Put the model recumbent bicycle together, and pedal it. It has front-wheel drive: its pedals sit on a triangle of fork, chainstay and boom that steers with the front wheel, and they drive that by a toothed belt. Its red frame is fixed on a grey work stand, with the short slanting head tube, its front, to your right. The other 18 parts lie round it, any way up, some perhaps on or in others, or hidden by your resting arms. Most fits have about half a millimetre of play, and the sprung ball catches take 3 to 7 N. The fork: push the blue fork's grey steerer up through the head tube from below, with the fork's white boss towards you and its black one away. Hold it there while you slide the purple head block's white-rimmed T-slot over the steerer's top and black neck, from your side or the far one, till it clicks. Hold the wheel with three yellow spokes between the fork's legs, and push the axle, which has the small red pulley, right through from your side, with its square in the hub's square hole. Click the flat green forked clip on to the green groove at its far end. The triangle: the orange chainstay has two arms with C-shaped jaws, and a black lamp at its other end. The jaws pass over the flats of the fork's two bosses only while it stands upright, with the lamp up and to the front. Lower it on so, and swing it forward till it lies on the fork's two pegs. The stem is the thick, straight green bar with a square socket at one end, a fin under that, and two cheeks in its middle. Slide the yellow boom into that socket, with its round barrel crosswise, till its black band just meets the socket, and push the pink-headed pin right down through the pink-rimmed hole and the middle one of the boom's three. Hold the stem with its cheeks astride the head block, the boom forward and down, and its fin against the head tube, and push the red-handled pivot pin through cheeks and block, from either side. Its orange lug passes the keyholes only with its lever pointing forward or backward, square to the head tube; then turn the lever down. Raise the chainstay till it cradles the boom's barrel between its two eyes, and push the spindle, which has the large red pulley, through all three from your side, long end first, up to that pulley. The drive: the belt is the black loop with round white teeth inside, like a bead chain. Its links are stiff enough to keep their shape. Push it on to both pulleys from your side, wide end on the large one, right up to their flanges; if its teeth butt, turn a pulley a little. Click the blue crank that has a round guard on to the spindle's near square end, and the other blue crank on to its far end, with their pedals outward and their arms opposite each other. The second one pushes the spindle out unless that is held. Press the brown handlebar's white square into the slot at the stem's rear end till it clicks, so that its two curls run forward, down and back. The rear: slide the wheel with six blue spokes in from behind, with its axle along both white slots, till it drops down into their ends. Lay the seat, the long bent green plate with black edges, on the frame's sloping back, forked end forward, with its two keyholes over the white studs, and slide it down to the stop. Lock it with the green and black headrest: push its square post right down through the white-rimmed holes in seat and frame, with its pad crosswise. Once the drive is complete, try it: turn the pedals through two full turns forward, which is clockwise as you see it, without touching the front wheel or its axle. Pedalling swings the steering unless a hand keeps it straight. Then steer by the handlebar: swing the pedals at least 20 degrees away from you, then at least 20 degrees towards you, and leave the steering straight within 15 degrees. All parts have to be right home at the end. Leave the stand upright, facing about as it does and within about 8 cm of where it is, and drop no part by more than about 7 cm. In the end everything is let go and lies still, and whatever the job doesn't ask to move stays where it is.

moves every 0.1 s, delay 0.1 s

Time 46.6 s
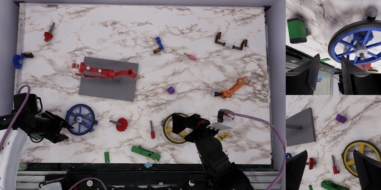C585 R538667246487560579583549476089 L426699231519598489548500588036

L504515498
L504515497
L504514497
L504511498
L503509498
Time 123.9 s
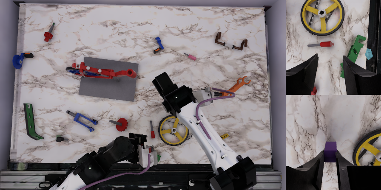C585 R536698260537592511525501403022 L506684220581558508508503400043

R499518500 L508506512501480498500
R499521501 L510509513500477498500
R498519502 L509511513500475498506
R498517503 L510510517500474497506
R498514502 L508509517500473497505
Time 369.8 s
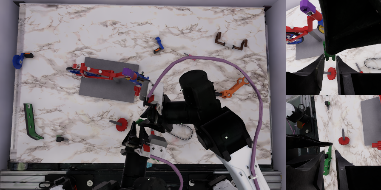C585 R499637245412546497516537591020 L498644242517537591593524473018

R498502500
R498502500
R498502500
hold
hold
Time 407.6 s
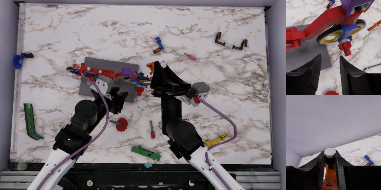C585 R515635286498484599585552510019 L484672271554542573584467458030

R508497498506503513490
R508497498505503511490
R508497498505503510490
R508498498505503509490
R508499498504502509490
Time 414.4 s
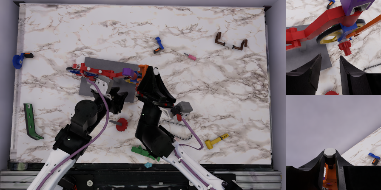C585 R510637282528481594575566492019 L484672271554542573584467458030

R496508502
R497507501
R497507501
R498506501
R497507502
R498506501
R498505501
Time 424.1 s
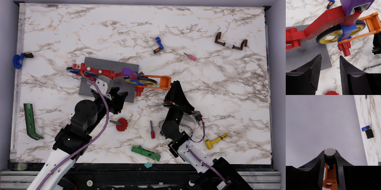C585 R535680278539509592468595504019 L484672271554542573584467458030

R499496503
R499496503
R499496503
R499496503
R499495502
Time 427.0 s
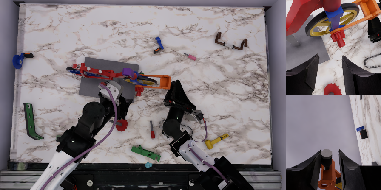C585 R537683278536512593472596499033 L489675263557552564581477446041

R546498503497501496500 L514510468499520516505
R542491514494499493500 L514510468498520516500
R525485515497497495500 L509507476498515512500
R523485515494495494500 L509509476498515513500
R523488517490493492500 L509512476497515514500
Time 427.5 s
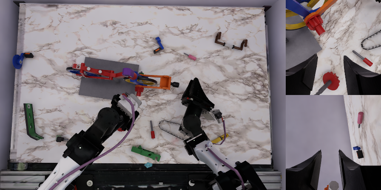C585 R554683280540516590479597491033 L493677254560561552572488432045

R518490514492494493500 L508512479497513512500
R524485514491494493500 L509514478497514513500
R522487510489491491500 L508520477496514515500
R525488507486489490500 L511523472496517517500
R529483505486488490500 L513523469496518519500
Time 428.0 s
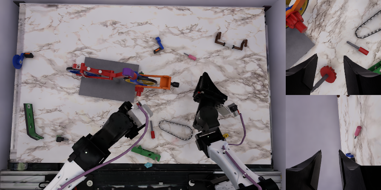C585 R564681285537527589491596475033 L498677246560568542560496420046

R522486499485486490500 L510523469496518520500
R515491495484484491500 L508522470496517520500
R510496489483483492500 L507523471496517520500
R508499486482483492500 L506523470496517521500
R505501482482483493500 L506523470496518521500
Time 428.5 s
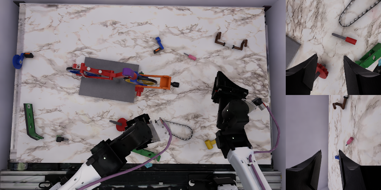C585 R576677282528544586509588453033 L505682234553581526538505408046

R503503480483483494500 L505523469496518521500
R501508476483484495500 L504523469497518521500
R501511474482486496500 L503523469497518521500
R501513472482487497500 L503522469497518522500
R501513471482488497500 L503521470497518522500
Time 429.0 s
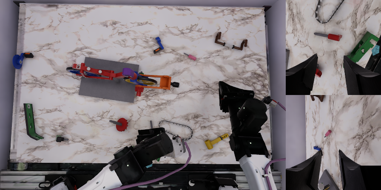C585 R578682272516564575524571434033 L511686223541590514514509401046

R503514469482489498500 L502521470497517522500
R503516467482490498500 L501521470496517522500
R503516465481492499500 L499521470496517522500
R503516464481493500500 L499521470497518523500
R503515463481494500500 L497520471497517523500
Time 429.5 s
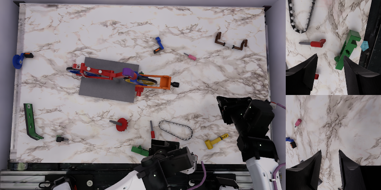C585 R579690257509583556534550420033 L518690212526596505491508401046

R504514462481494501500 L496519471497517523500
R504514459481495501500 L494519472497516522500
R503513458480495502500 L493518473497516522500
R502512456480496502500 L489515481498511519500
R501510456480496503500 L486512489498507515500
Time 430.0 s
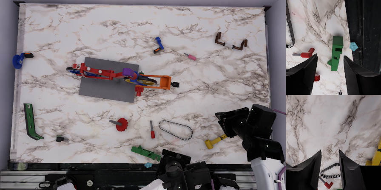C585 R580696240503595532539528412033 L523694202511599500470504405046

R501508458480497503500 L482509496498503512500
R501506462482498503500 L483507500499501509500
R500505468485499503500 L486507500499501508500
R500504480490500502500 L488507500499500507500
R500503484491500502500 L489507500499500507500
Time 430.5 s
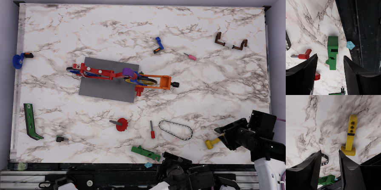C585 R580697226498599511543511410033 L521694201505600500467502406046

R500503487492501502500 L492507500499500505500
R501503487493501502500 L496505500499500503500
R501503490494502502500
R501503491494502501500
R500503492494502501500
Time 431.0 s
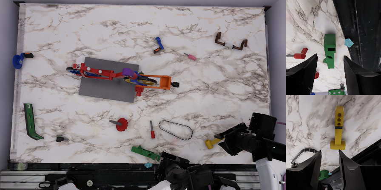C585 R579697221496600503544505410033 L519696200500600499467499406046

R501504492494502501500
R501504492494502501500
R501504495496502501500
R501504498497502500500
R502504500498502500500
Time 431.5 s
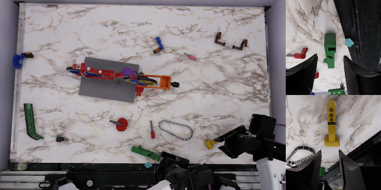C585 R579697218494600499545501411033 L519696201500600499467499406046

R502504501498503500500
R502504502498503500500
R502504502499503500500
R502504502
R501502503
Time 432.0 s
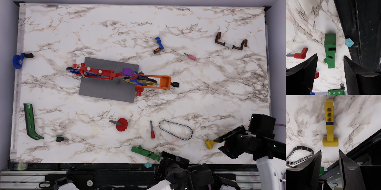C585 R579697217493600496545500411033 L519696201501600499467499406046

R501502503
R501502503
R501502503
R501501502
hold
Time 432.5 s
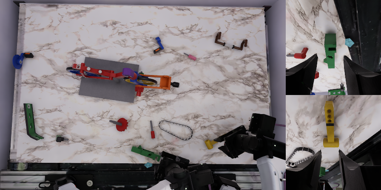C585 R579698218494600497543500410033 L519696201501600499467499406046

hold
hold
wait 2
R500510499 L500507500
R500518499499500499500 L500514501
R500519498 L499515501
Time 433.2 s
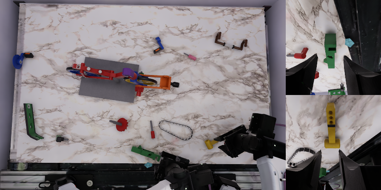C585 R579699218494600498543501410033 L520696201502600499467500406046

R500519499 L497520500
R501516501 L496522499
R501515501 L496522499
R500514500 L496521499
R500512500 L496519499
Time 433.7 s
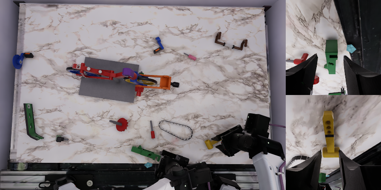C585 R579705218494600497542500409033 L520701201502600499467500406046

R500509500 L496515499
R500509499 L496515499
R500509499 L495515499
R500510498 L494517499
R500508498 L493515498
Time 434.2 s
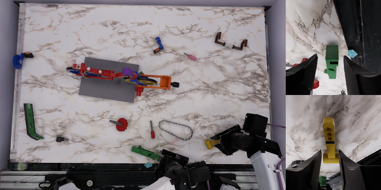C585 R579708218494600498542500409033 L521704201503600500467500406046

R500505498 L494512499
R500503498 L494509499
R499503498 L494508499
R499502497 L494507499
R499502497 L493507499
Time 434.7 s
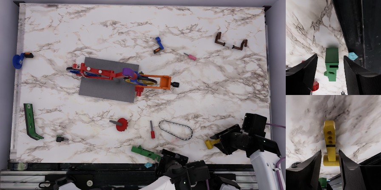C585 R580709218494600498542501409033 L521705201503600500467500406046

R499502497 L494507499
R499501498 L495505499
R499501498 L498502500
hold
hold
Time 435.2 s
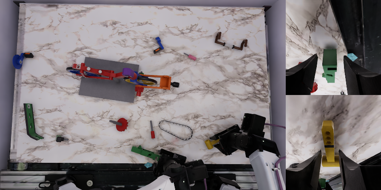C585 R579709217495600497542499409033 L519707201500600499467499406046

hold
R500500500501500500466 L500499500500501499460
R500500500500500500466 L500499499500501499460
R500500500500500500478 L500499500500500499467
R500499501501500500487 L500499499500500499477
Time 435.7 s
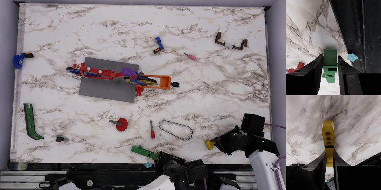C585 R579710217495600497542499409014 L519707201500600499467499406024

R500499501501500500487 L500499499500500499477
R500499501501500500487 L500499499500500499477
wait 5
R500484500 L500483500
R500469500 L500468500
R499470500 L503463506498494495490
R500476501 L508459512497488490490
R499489497 L509460517496483486490
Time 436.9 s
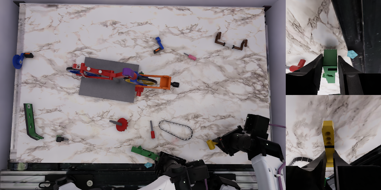C585 R580703219496600501543502410014 L519705202501600498469499405024

R498495494496500501490 L509458518495480483490
R499495497497500501490 L513455516495479481490
R499495499 L516454514494479479490
R500495500 L515456514494478479490
R500497501 L515458514493478480490
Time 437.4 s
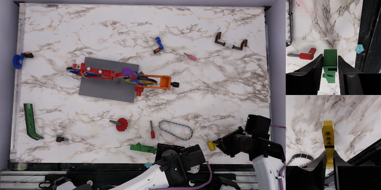C585 R579702217495600498543500410014 L520696211516599495491497400024

L513458515493478480490
L512458514493479480490
L511457514493479480490
L510456514492479479490
L509455514492479479490
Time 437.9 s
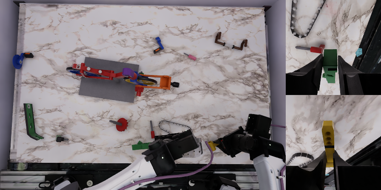C585 R579702217495600497543499410014 L521688219533594496516490402024

L508455515491479479490
L508454515491480479490
L508453515491480478490
L506453514491481478490
L505451514491481478490
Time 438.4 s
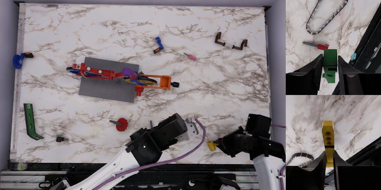C585 R579702217495600497543499410014 L520681227546589497536479409024

L504450514491481478490
L504449515491482477490
R488494501502493502490 L502450514491482477490
R475487501503487505490 L501449514491482477490
R464481501504481508490 L500449514490483477490
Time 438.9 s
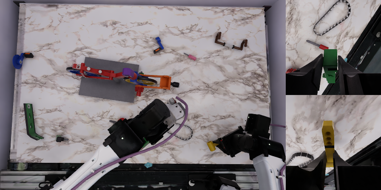C585 R577701218495600497547500412014 L517671236561579503554461425024

R460476499505479510490 L500448514490483477490
R459474497505478511490 L498448514490484477490
R458474496505477511490 L496449514490484477490
R458474495504477511490 L494450513490485477490
R458475495504477512490 L493450513490485477490
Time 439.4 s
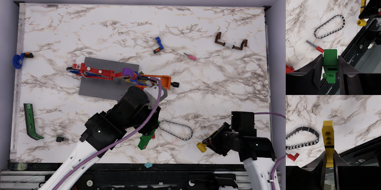C585 R562694219486599500569510428014 L512663244572569509562443446024

R458474495504477512490 L492452512489485477490
R458475495504477512490 L491453512489486478490
R458475494504477512490 L490455512489486478490
R458476494504477512490 L489457513489486479490
R459477495503476512490 L487461513489487479490
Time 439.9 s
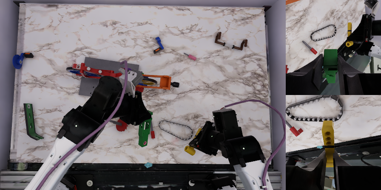C585 R547684219475597501584523451014 L504657251578560517562427471024

R459477495503476512490 L486464514488487480490
R459477496503476512490 L485470516488487481490
R459477495503476512490 L485474517488487482490
R459477495503476512490 L485484519488487484490
R460477496503476511490 L485491521488488485490
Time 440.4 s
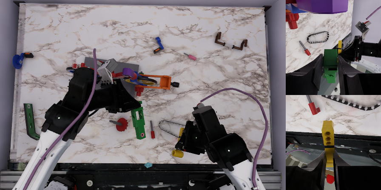C585 R531676220464593497591534478014 L495657260580554524556417499024

R472484496502482509490 L493488515493492487490
R472483495502482509490 L495497516494494490490
R471483495502481510490 L498506517494495492490
R464478495503477511490 L500505513495497493490
R462478496503476512490 L501501509496498494490
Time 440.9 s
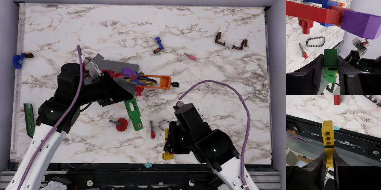C585 R519670220458591492591542500014 L489662266579554529551416516024

R473483495502482510490 L505490504500500494490
R478486495501484509490 L507484502502502494490
R482487494501486507490 L507484502503502494490
R480487495501486507490 L507484501502502494490
R485490496501489507490 L507485501502502494490
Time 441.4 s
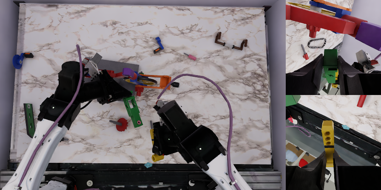C585 R510665220454588487586547517014 L489663267580553529550415518024

R488492496500490506490 L505487501502502496490
R490493498500491506490 L504490501502501497490
R488492499501491506490 L502493501
R488492498501491506490 L502494501
R491493500500493505490 L501495501
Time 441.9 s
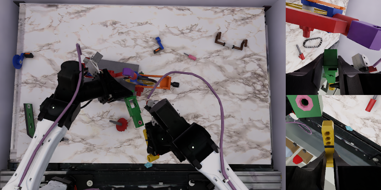C585 R506663220453587484583549524014 L490661267582550528546413517024

R492494502500495505490 L500496501
R494496504499496504490 L499497501
R496497502499497504490
R497497501499497504490
R498497499499497504490
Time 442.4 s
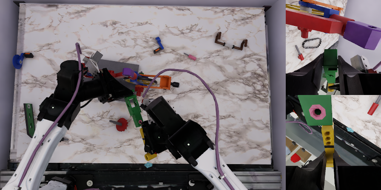C585 R504663221453587483583550526014 L490660268582549528546413517024

R498496499499497504490
R498496499500497504490
R498496500500497504490
R498497500500498504490
R498497501500499503490
R499498501
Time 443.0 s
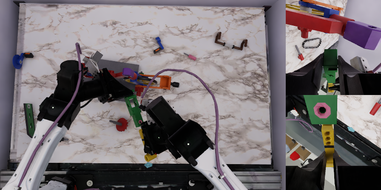C585 R504662220451585481581552528014 L490660268582549528546413517024

hold
hold
R500500502
R500500502
R500500502
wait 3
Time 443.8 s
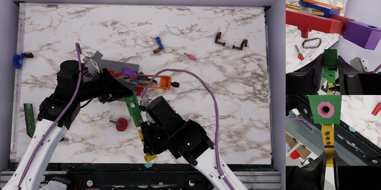C585 R504662220451585481580553528014 L490660268582549528546413517024

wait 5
R501499501500501499490
R501498503500501498490
R501498504501502496490
R501497505501502495490
R502500503500502495490
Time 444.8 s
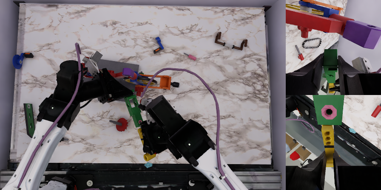C585 R503660222449585484579553530014 L490660267582549529546413517024

R503504501498501495490
R504506499497501495490
R503506498497501495490
R503505498497501495490
R503505499497501495490
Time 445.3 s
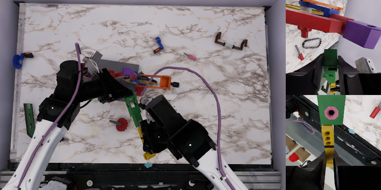C585 R503660222451585484580552529014 L490660267582549529546413517024

R502504499498501496490
R502503499
hold
hold
hold
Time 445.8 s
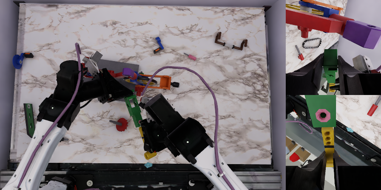C585 R504661222454587483583549527014 L490660267582549529546413516024

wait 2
R499499501
R498499502
R497499504
R496499506
R496500508
R496501509
R496501509
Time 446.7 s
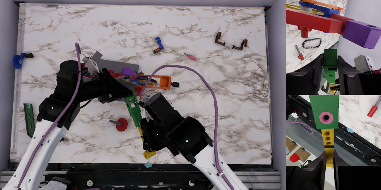C585 R503661224454587483582549527014 L490660267582549529546413516024

R496501509
R496500510
R495500512
R495500511
R496500510
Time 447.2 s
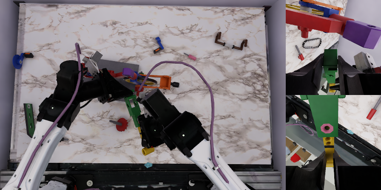C585 R502661227454587483583549526014 L490660267582549529546413516024

R496500510501498501490
R496500510501497501490
R496500510501497502490
R496501509502498502490
R496501508503498503490
